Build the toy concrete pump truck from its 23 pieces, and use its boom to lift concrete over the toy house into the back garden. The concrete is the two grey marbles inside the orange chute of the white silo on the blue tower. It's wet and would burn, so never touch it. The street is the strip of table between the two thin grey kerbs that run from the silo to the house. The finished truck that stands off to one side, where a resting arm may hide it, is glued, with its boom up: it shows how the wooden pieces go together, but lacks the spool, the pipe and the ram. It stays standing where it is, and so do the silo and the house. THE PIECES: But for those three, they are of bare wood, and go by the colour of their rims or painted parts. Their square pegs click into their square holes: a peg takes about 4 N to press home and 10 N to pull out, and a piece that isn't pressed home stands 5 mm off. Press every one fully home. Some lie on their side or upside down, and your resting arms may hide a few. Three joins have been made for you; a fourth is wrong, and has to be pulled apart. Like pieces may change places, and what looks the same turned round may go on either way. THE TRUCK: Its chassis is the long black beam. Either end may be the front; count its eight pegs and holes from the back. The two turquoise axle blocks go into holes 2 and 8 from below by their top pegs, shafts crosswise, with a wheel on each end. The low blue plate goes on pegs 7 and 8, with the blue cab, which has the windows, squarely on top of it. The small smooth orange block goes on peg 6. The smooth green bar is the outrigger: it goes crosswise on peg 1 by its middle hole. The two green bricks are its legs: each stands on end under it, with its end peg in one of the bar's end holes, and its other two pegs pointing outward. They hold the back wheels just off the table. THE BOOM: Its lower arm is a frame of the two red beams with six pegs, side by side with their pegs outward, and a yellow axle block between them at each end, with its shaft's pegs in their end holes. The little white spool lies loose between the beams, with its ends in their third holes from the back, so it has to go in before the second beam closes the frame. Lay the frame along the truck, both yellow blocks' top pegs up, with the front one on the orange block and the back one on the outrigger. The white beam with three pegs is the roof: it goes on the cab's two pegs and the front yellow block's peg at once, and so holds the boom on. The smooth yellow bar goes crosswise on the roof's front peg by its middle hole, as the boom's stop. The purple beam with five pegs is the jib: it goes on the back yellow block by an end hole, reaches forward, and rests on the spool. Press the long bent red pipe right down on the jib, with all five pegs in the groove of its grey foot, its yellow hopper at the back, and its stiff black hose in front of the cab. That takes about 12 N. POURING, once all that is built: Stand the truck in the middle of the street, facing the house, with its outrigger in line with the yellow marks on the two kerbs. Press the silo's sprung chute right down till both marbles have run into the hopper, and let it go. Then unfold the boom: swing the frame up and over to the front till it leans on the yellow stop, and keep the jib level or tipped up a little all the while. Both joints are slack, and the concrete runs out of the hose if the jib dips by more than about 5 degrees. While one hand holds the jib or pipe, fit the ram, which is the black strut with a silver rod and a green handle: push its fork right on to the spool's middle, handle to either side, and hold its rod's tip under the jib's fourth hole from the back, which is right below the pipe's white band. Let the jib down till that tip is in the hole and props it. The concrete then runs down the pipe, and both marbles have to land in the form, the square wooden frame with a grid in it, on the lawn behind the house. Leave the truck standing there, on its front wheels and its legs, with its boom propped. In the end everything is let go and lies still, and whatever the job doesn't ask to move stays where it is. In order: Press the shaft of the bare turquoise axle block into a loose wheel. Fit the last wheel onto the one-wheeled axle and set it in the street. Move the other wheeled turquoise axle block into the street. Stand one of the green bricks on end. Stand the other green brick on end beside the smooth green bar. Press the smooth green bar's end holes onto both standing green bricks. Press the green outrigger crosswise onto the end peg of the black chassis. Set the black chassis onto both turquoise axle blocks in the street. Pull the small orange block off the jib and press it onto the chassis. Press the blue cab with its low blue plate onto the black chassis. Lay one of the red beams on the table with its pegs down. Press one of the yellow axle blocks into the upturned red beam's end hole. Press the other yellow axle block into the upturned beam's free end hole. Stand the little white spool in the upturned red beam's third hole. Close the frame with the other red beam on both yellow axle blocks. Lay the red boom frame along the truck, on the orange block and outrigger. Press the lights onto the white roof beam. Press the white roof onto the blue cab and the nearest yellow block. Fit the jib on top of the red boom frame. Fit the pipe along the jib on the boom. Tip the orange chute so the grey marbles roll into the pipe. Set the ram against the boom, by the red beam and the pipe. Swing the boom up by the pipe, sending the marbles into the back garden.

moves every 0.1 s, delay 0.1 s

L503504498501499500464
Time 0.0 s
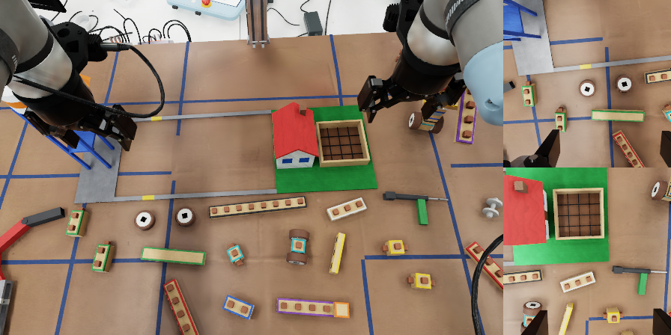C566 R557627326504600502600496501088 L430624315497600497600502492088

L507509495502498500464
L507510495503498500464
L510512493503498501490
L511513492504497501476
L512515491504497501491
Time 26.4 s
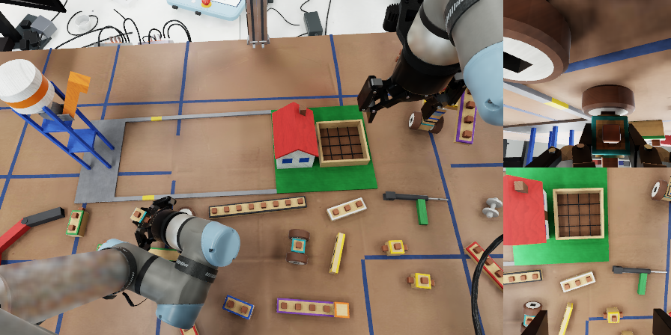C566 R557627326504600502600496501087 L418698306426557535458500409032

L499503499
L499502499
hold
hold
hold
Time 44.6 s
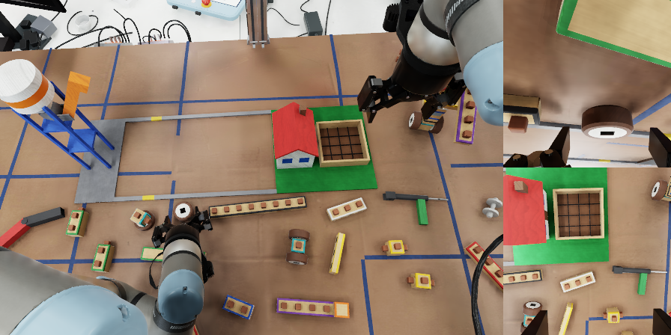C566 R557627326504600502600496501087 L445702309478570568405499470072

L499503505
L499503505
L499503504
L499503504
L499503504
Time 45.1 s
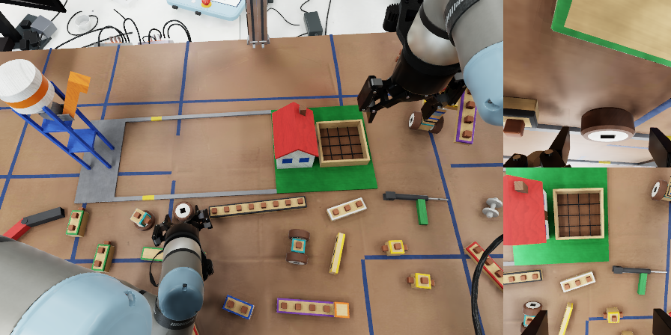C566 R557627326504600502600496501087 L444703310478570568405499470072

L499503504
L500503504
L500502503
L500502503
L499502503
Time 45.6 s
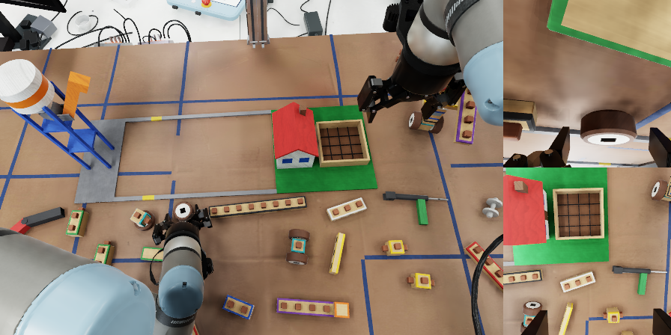C566 R557627326504600502600496501087 L444704311478570568405499470072

L499502504
L499502504
L500502503
L500501502
hold
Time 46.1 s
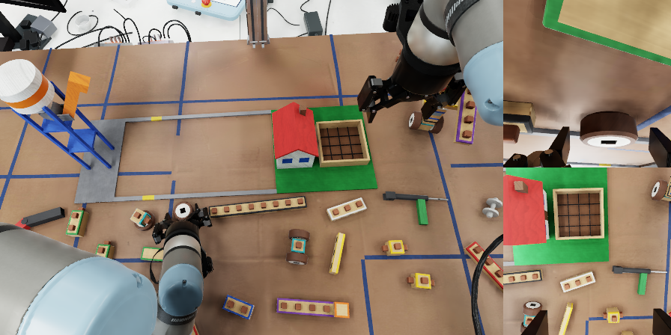C566 R557627326504600502600496501087 L444705312478570568405499470072

hold
L500500501500500500460
L500500501500500500460
L500500501500500500460
hold
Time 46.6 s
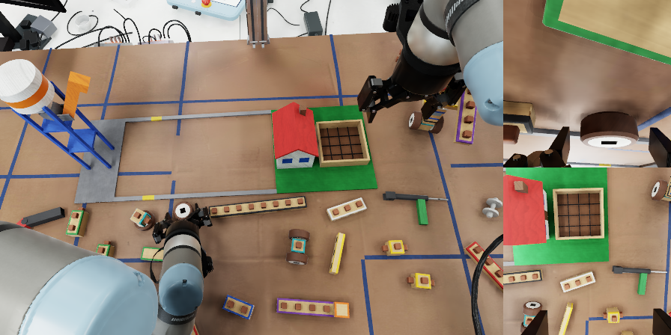C566 R557627326504600502600496501087 L444705312478570568405499470066

L500500500500500500460
L500500500500500500460
L500500500500500500460
L500500500500500500460
hold
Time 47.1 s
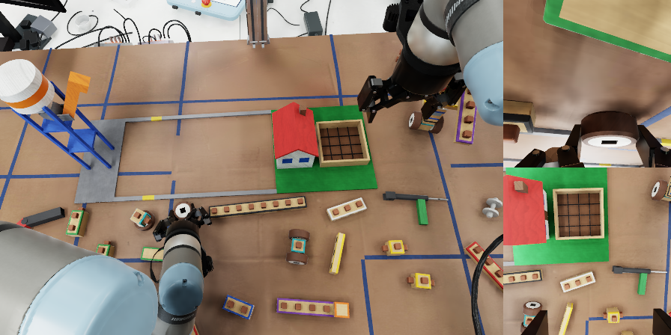C566 R557627326504600502600496501087 L444705312478570568405499470051

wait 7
L500495500
L500490500
L499480499500498500490
L497470499500496500490
L492464497500489500490
L488460496500484500490
L483459495500478500490
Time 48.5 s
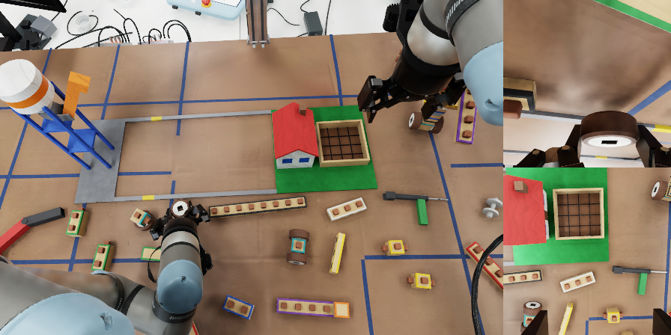C566 R557627326504600502600496501087 L443699312475570567406499466051

L480458495501473500490
L476461493501471500490
L473465492501469500490
L472473492501472500490
L473481493501475500490
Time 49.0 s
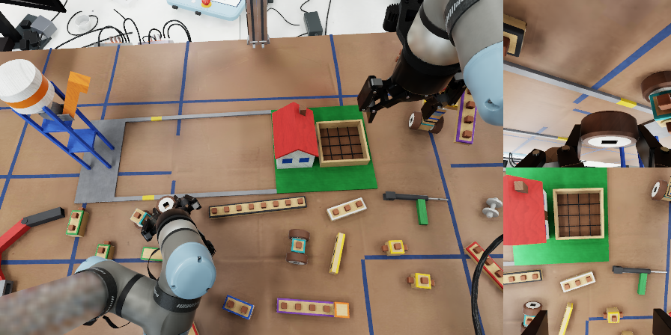C566 R557627326504600502600496501087 L437688310458571557418499442051

L475488493501479500490
L477492494501482500490
L479495495501484500490
L481497495501486500490
L482497496501487500490
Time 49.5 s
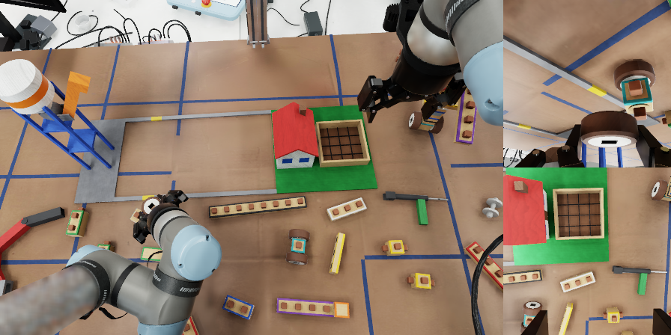C566 R557627326504600502600496501087 L429685308447570547433499426051

L484498496501489500490
L485498497500490500490
L487498497500491500490
L489498498500492500490
L490498498501493500490
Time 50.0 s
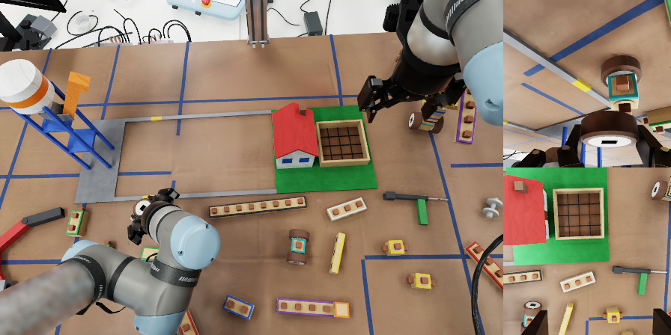C566 R557627326504600502600496501087 L424685307442570541442499418051

L491498499501494500490
L492498499501494500490
L492498499501495500490
L493498499501495500490
L493498499500495500490
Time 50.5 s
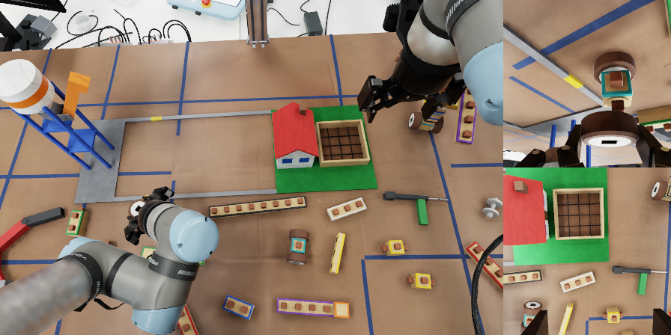C566 R557627326504600502600496501087 L422685307439570537448499415051

L494498499500496500490
L495498499500496500490
L495498499501496500490
L495498499501497500490
L495498499501497500490
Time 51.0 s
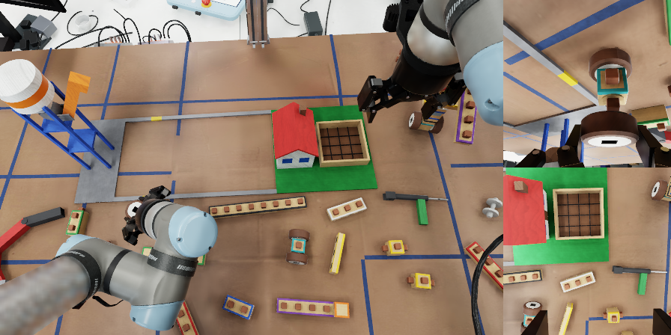C566 R557627326504600502600496501087 L420685306438570534451499413051

L496498500501497500490
L496499500500497500490
L496499500500497500490
L496499500500497500490
L496498499501497500490
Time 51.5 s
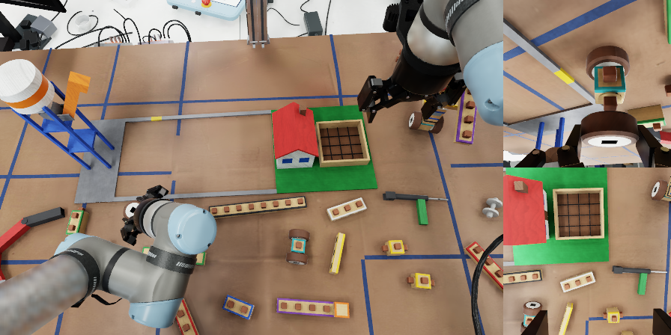C566 R557627326504600502600496501087 L419685306437570532454499411051

L496498499501497500490
L496498500501497500490
L497498500
L498498500
L499498500
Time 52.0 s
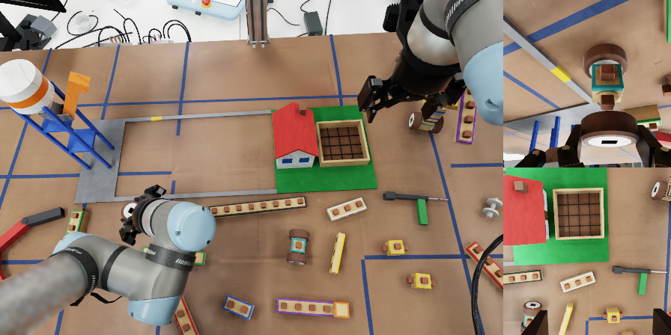C566 R557627326504600502600496501087 L418685306436570530457499410051

L499498501
hold
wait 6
L500502499
L500504499
L500507499
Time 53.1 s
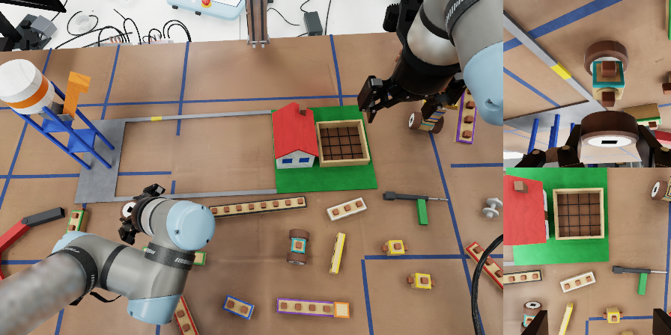C566 R557627326504600502600496501087 L417684306436570531457500410051

L500509498
L500510498
L500510498
L500509498
L500508498
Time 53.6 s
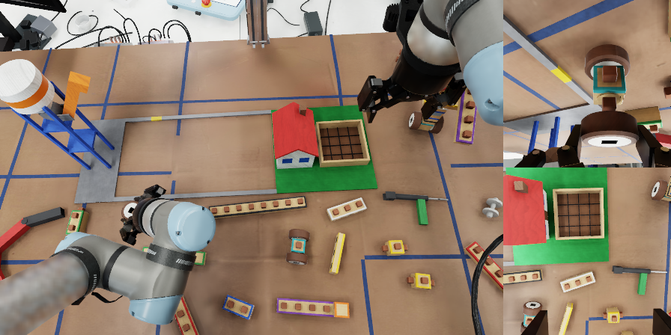C566 R557627326504600502600496501087 L417686306436570531457500410051

L500507498
L500507498
L500507498
L500507498
L500506498
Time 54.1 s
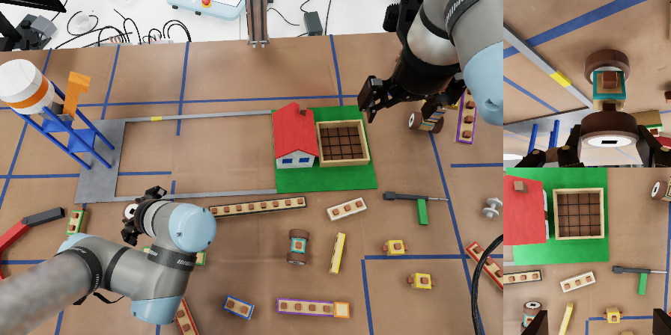C566 R557627326504600502600496501087 L417688306436570531457500410051

L500506498
L500506498
L500506499
L500506498
L500505499
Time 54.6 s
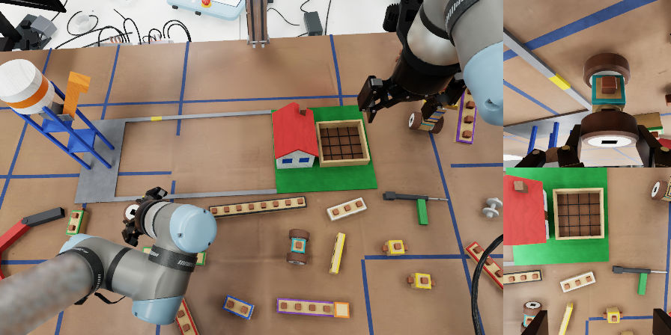C566 R557627326504600502600496501087 L417689306436570531457500410051

L500505498
L500506498
L500506498
L500506498
L500506499
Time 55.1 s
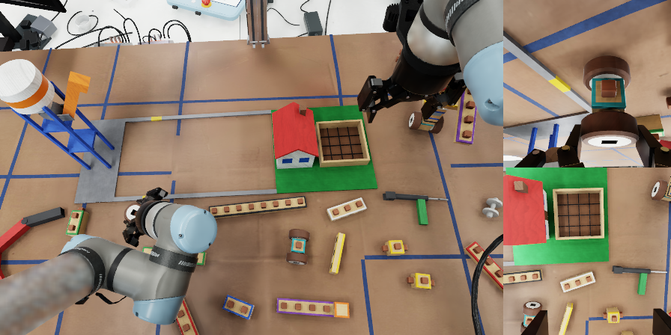C566 R557627326504600502600496501087 L417690306436570531457500410051

L500506498
L500505498
L500504498
L500503498
L500503498
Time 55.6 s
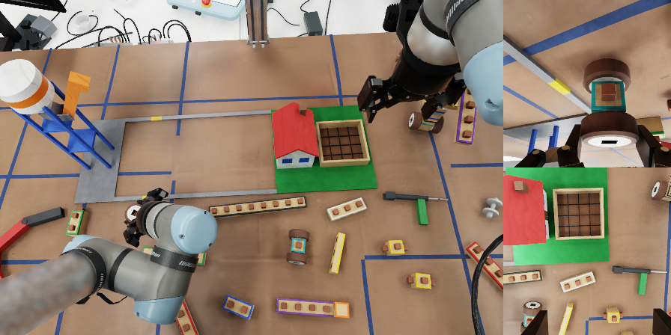C566 R557627326504600502600496501087 L417691306436570531457500410051

L500502499
hold
hold
hold
L500501499
hold
L500502499
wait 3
L500502499
L500502499
L500502499
L500502499
L500502499
L501497499
L501492499
L501485501500497497490
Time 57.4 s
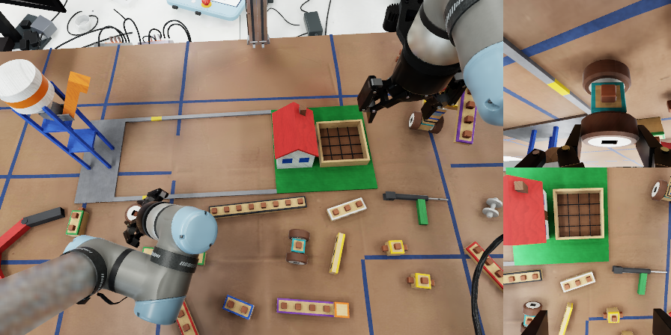C566 R557627326504600502600496501087 L417691306435570531457500410051

L501478503502496495490
L502479510506491491490
L503484514509487487490
L503489518512483484490
L504493520514480481490
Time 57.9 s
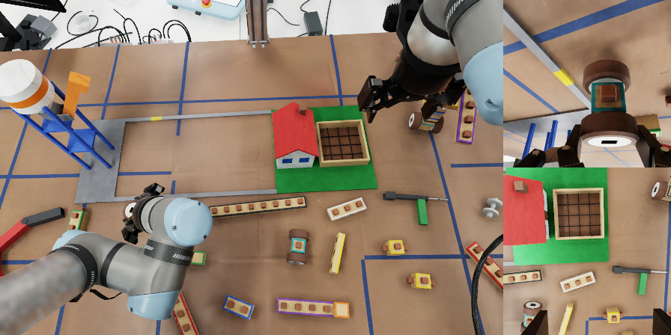C566 R557627326504600502600496501087 L418687307438573529463505407051

L504496522515479480490
L504497523515478479490
L505498523515478478490
L505498524515478478490
L505498524515478478490
